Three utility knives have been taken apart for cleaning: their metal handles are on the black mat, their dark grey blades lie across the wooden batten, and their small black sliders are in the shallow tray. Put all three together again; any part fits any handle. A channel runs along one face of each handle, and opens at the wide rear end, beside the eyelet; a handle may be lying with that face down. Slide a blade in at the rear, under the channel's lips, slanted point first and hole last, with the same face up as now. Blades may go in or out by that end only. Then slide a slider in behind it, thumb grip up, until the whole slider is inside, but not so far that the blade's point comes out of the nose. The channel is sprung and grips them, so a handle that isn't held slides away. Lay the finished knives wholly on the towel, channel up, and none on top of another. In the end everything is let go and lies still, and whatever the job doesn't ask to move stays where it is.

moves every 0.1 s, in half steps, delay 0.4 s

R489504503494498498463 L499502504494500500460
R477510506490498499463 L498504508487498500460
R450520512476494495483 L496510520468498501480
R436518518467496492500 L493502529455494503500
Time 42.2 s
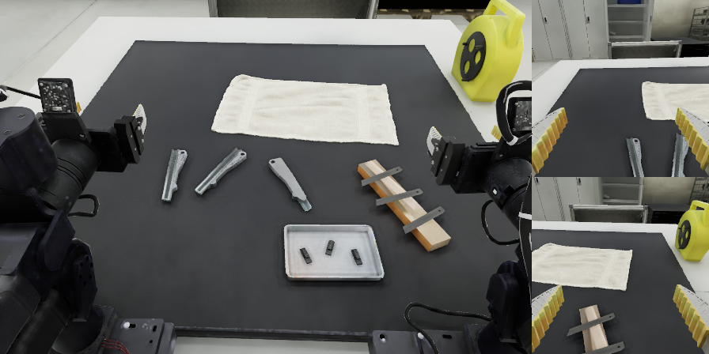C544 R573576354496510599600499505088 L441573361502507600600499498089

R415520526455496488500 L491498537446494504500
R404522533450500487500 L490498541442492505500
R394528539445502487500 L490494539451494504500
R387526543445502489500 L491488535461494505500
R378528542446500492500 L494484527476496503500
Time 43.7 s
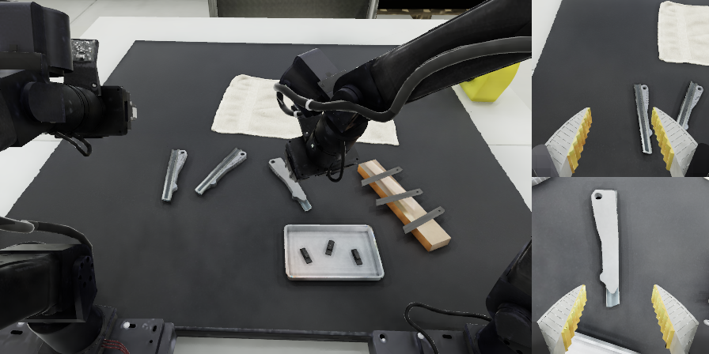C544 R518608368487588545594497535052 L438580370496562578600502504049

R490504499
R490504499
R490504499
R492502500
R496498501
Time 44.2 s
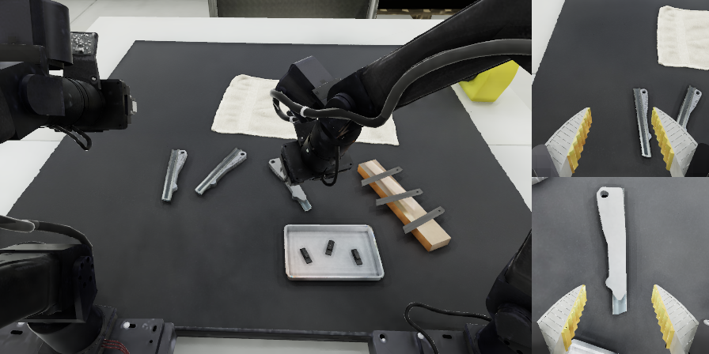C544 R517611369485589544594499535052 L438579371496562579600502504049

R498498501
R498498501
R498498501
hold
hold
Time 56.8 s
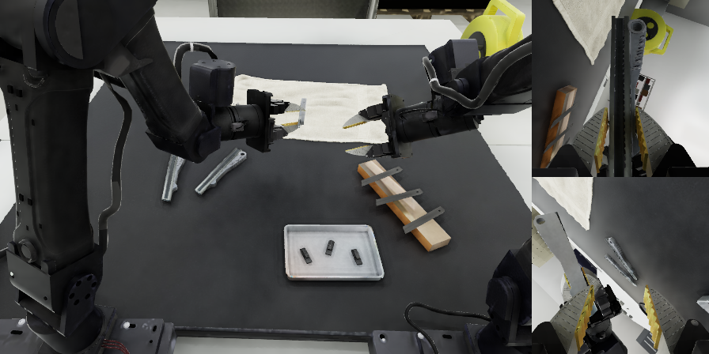C544 R540600378426558535517566427039 L516598391587526542508409540022

R593566518458496439500 L483490488583568536490
R584560513462498447500 L482486490588570535490
R565548507471498460500 L481480492592572534490
R551540505480498469500 L482472499597572532490
R533530502487500479500 L482468503600574529490
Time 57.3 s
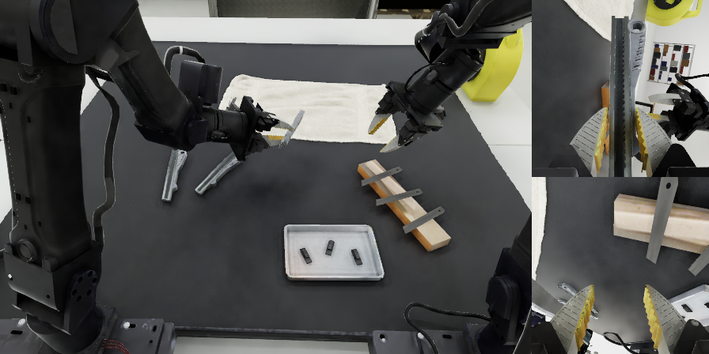C544 R554604381453588507540529413039 L510605388588539528535408517022

R521526498491500487500 L481468509600574529490
R514524496492500491500 L478470510600572529490
R510524495491500495500 L475476513599570530490
R508524494491500495500 L471482514594568533490
R508524494493500496500 L469482518592566534490
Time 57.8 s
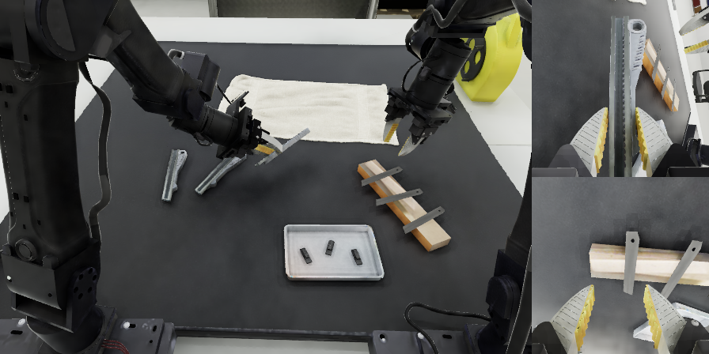C544 R564608384474596492545504411039 L504612383581559506556427460022

R506520494492500498500 L474480523585558530490
R504512495 L477480522573552527490
R501508496 L484478518555538519490
R502502501 L491476516542528513490
L497472516527516506490
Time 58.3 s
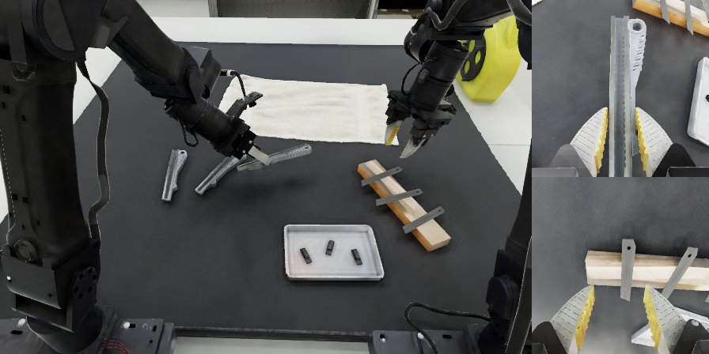C544 R565610384477597489546501411039 L499614381568573504538469413022

L500470513518510501490
L503470509511504499490
L505470510509502497490
L506468508507502496490
L506470508506502495490
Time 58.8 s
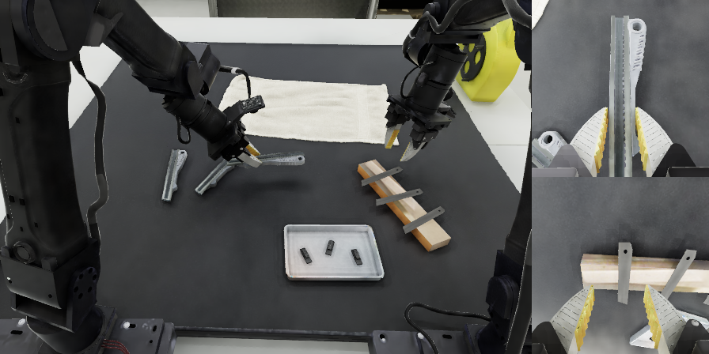C544 R565611383477597488546499411039 L495615382560579511521497402022

L506474506
L506480508
L505488506
L504492501
L502496499
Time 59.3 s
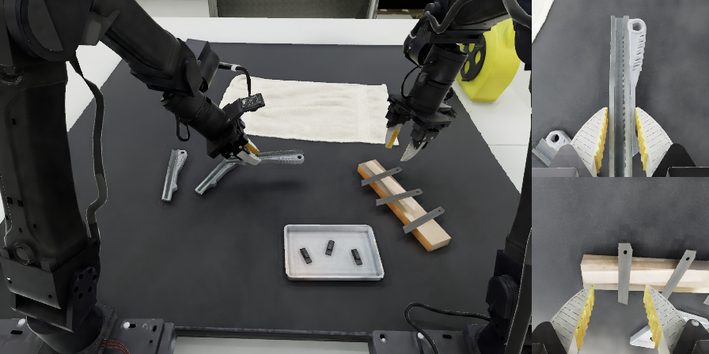C544 R566611383477597488546499411039 L495613383560579512519500402022

L502496499
hold
hold
hold
hold
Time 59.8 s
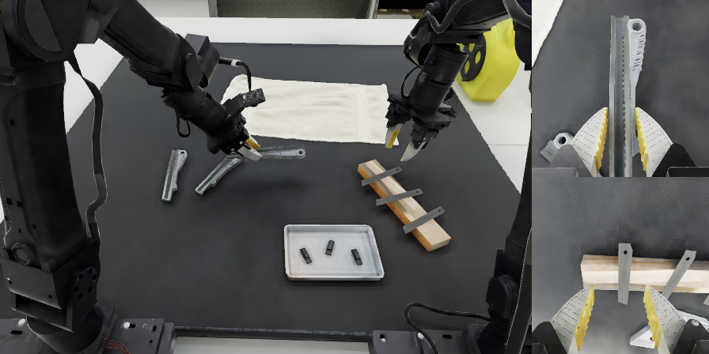C544 R566611383477597488546499411039 L495611384560579513519502402022

hold
R504510499500500500495
R507520498500500500495
R511538497
R515552492
R512554483
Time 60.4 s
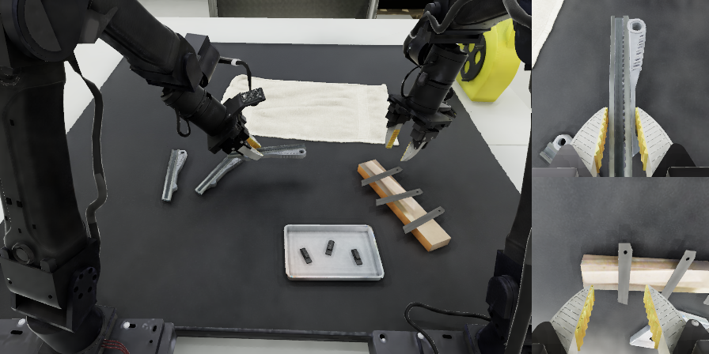C544 R566611383477597488546499411039 L496611384561578513519501402022

R508548481
R502536486
R500532485
R500524485
R500518485
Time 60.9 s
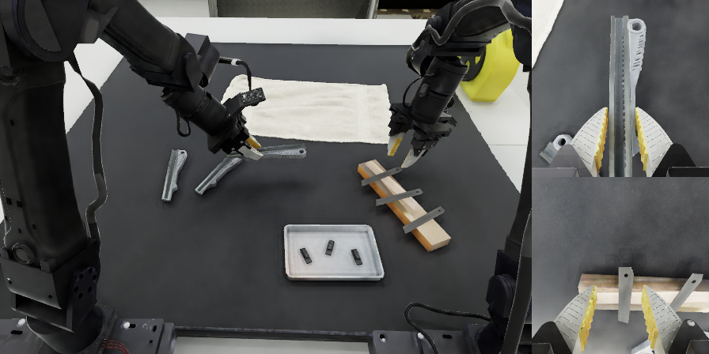C544 R568617384477597489545500411035 L496611384561578513519501402022

R500514485
R500512487
R500512485
R499508489
R500506494
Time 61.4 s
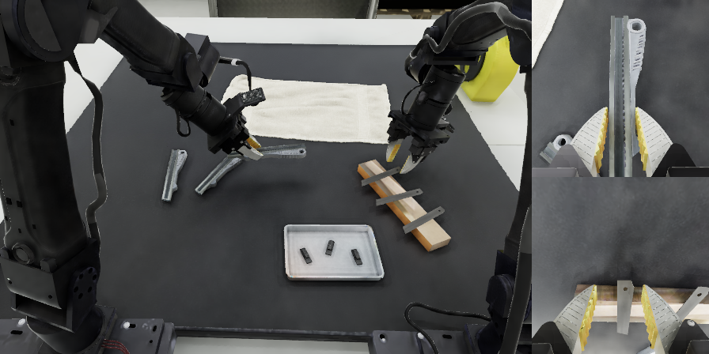C544 R568620384477597488546500411035 L496611384561578513519501402022

hold
hold
hold
hold
R500498500502498501465
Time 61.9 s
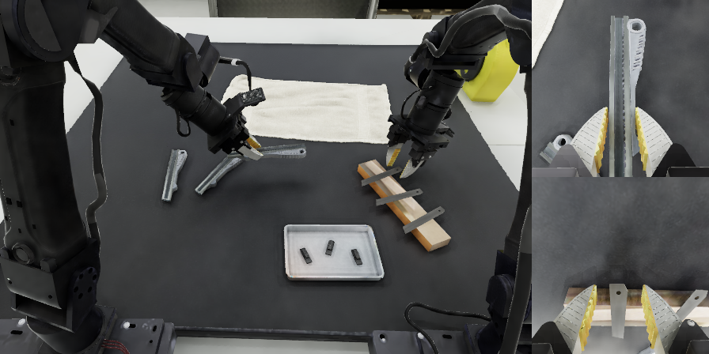C544 R568622383477596487546499411035 L496611384561578513519501402022

R500498500502498501465
R500498500500500500488
R499496502500500500488
R501496502502500501488
R501496504
hold
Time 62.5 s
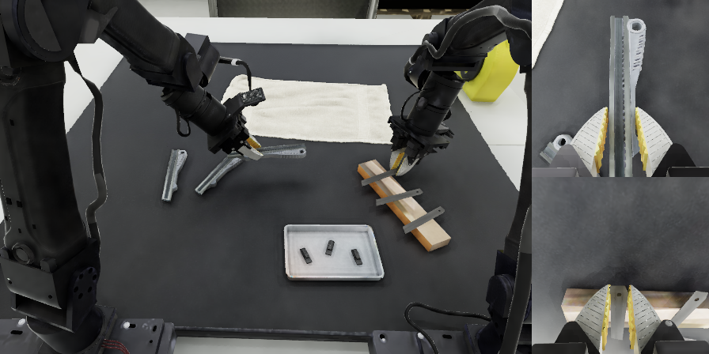C544 R568623382477596487546499411012 L496611384561578513519501402022

hold
R499496502
R499492502
R499488502
R496466505500504500490
R492442512502506499490
R466426536506522500490
R442420560511538497490
R423426560509546499490
R413436551506548500490
R417456533504542501490
R420470522501534502490
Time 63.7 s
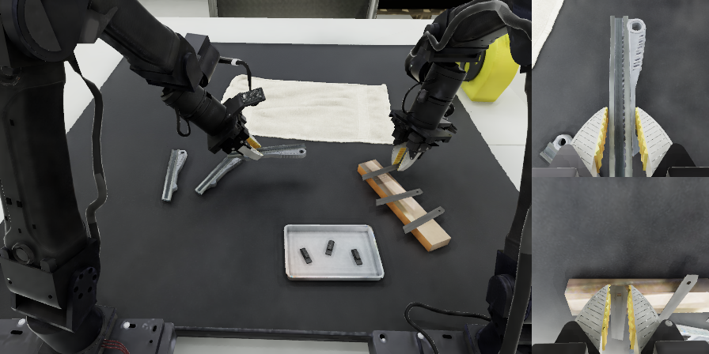C544 R568619382477596485544496410012 L496611384561578513519501402022

R436480512501522502490
R448482513503516503490
R467484513505510504490
R476484511505506504490
R483484509505504504490
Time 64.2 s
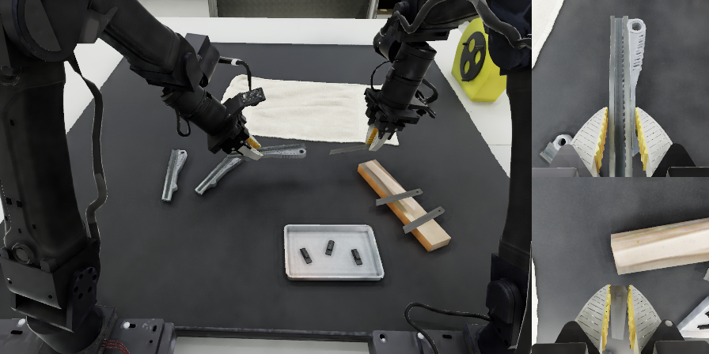C544 R553612388477597492522497402012 L496611384561578513519501402022

R483484509503502503490
R483484507
R481484507
R483486507
R490488505
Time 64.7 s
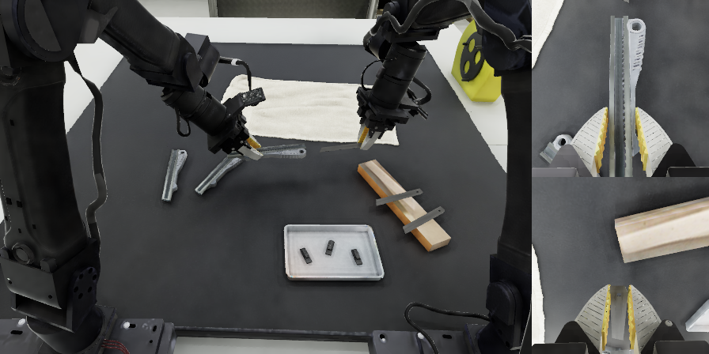C544 R550612389477597493517497402012 L496611384561578513519501402022

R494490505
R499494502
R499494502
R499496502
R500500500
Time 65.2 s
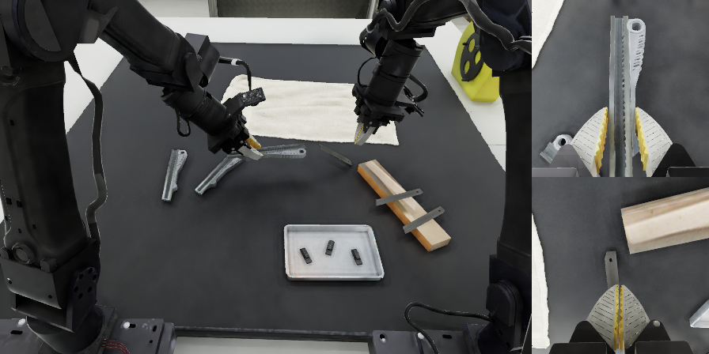C544 R548610390476597494517498401000 L496611384561578513519501402022

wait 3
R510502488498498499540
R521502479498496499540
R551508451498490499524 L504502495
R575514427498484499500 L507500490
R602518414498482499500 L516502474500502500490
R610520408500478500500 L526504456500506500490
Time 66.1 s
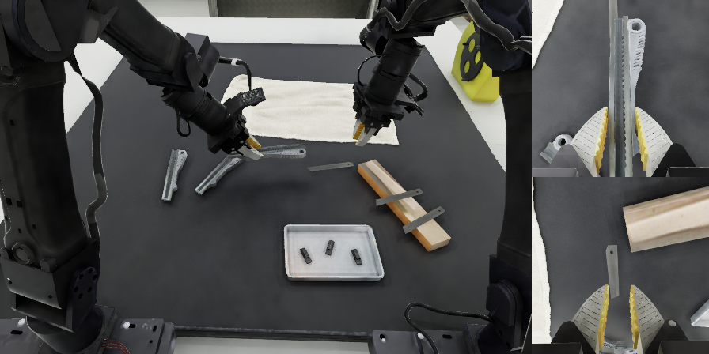C544 R548610390476597495516499401027 L496611384561578513519501402022

R597520417500476500500 L526512441495506503490
R583520427500474500500 L525518439493504504490
R558520447500478500500 L517518451494502505490
R542518458499482498500 L510518461495500503490
R525516474499486498500 L501520475495498503490
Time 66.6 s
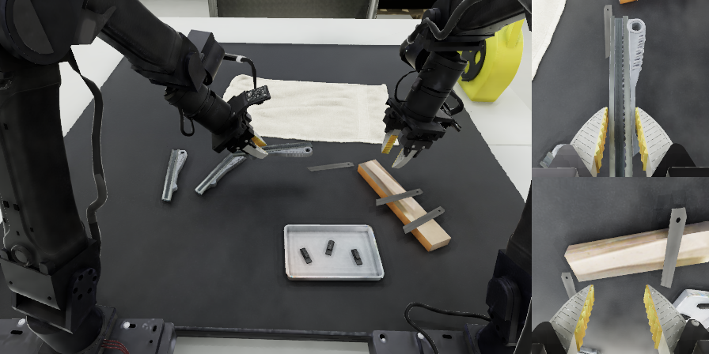C544 R563611376475597493522498402039 L499609381563577513516504401022

R518514482499492498500 L497520482494498505490
R515514486497496497500 L496520484494498505490
R515512486 L496520484494498505490
R515512486 L496520486494500505490
R515512486 L496520486
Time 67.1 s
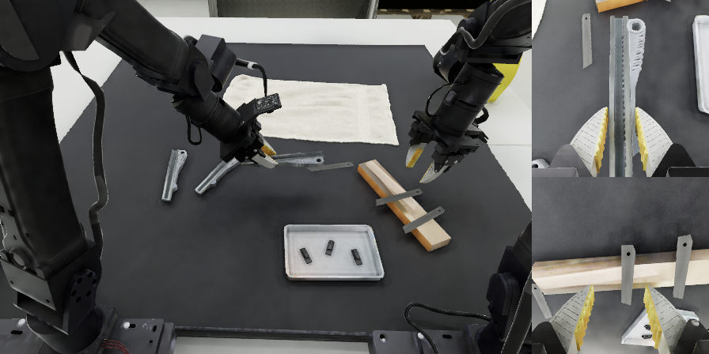C544 R571612369475596491531500405039 L503608375563577511514503401022

R512510487 L495516488
R506508494 L495514488
R503504497 L498510493
R501504498 L499508498
L501504498
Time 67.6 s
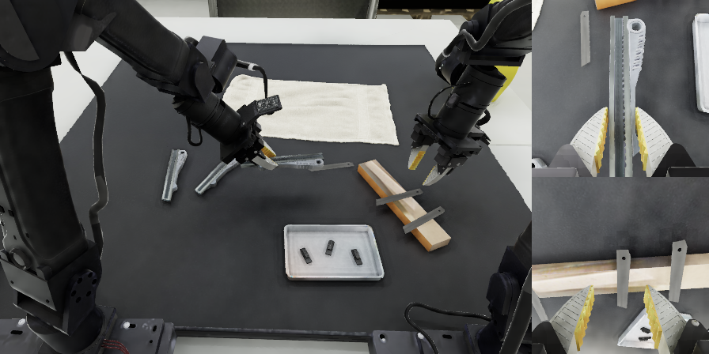C544 R573612368475596491532499405039 L503609374562577511514502401022

L500504500
L498504499
L498504499
hold
hold
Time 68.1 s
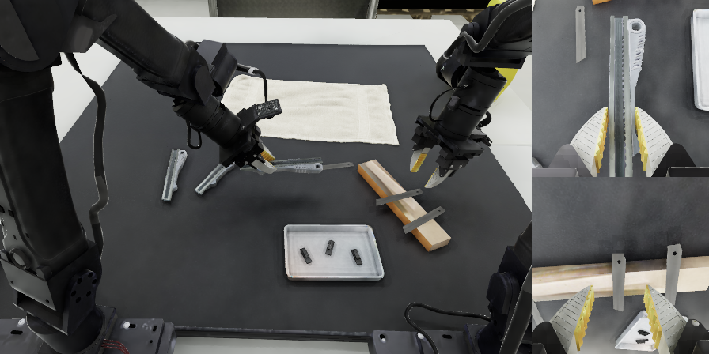C544 R573613367476597490533498405039 L503610373562578510514502401022

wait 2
R500512500500500500494
R502522501502498501494
R503534497
R502544494
R500546492
R499542489493498502500
R499534491493498502500
R500528494
R498522493
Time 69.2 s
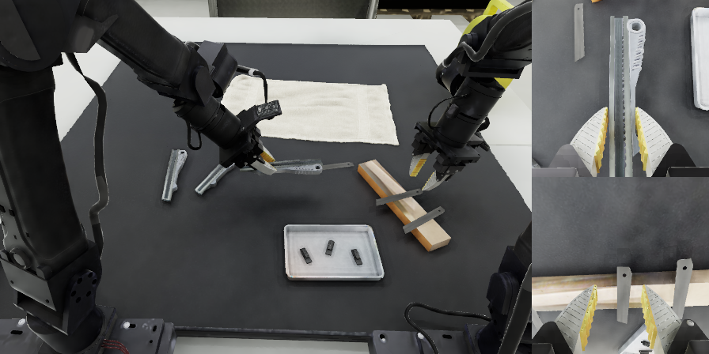C544 R574617368476597493533502405034 L502611373561578510514501401022

R498516493
R497512495
R497512495
R497512495
R499508498
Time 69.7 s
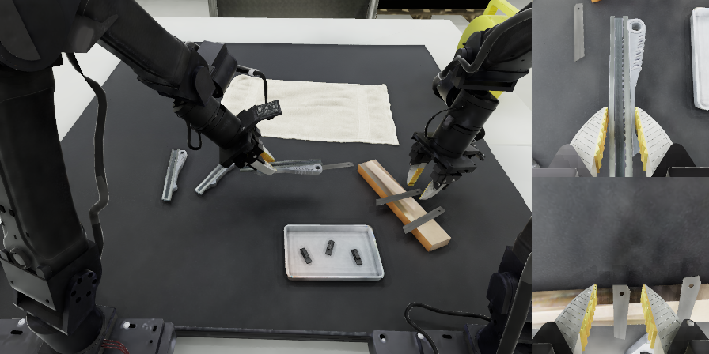C544 R574622367476597492533500406034 L502611373561578509514501401022

R499504498
hold
hold
hold
R500500500500500500474
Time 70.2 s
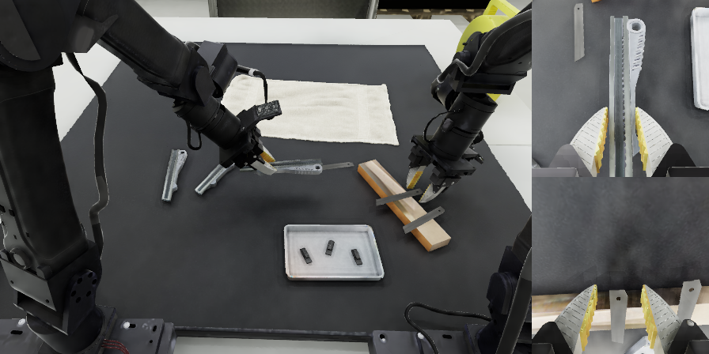C544 R574623367476597490533499406034 L502611373561578509514501401022

R500500500500500500474
R500500500500500500488
hold
hold
hold
R500500500500500500504
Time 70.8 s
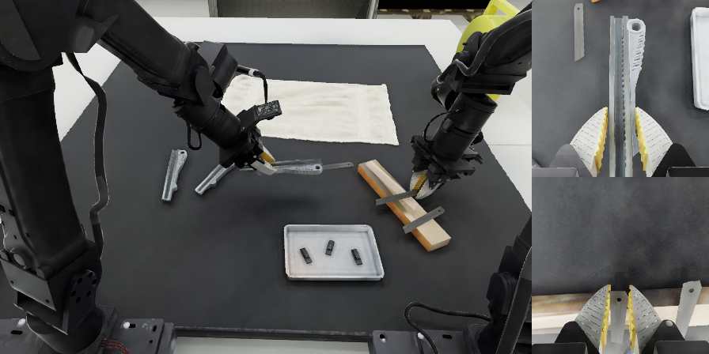C544 R574623367476597490534499406013 L502611373561578509514501401022

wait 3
R500492500
R500484500
R501474502
R500466506
R502466513506500500500
R504468522511500499500
R504470522511502499500
R502472521511502499500
R502472521511500499500
R502472521511500499500
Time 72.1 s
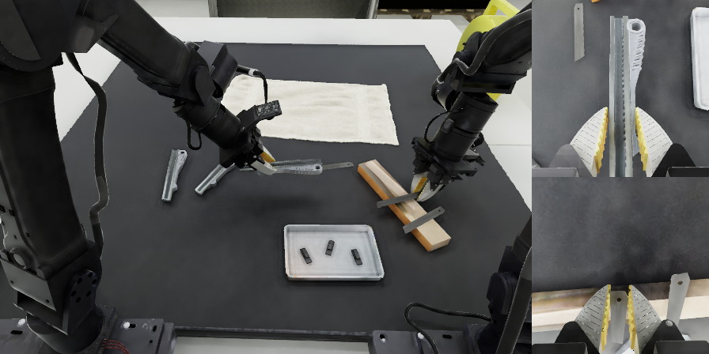C544 R574623365476596486534495406013 L502611373561578509514501401022

R502474520509500499500
R500484513506500500500
R501494504
hold
hold
hold
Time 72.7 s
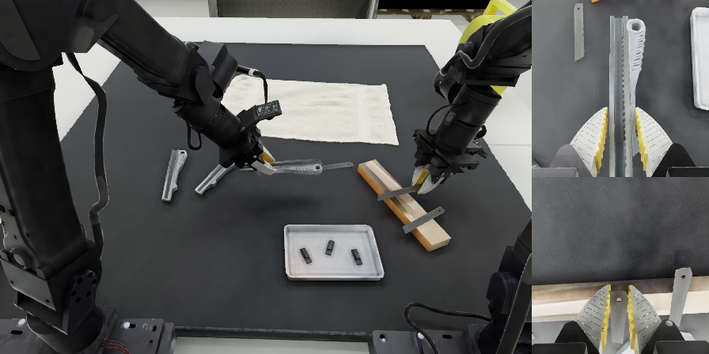C544 R574619367476597490534499406013 L502611373561578509514501401022

R492494506500504500500
R486488510500508500500
R468470530500518500500
R453456544500528500500
R434452551500532500500
R427458547499536502500
R426478530498530501500
R428494516495524503500
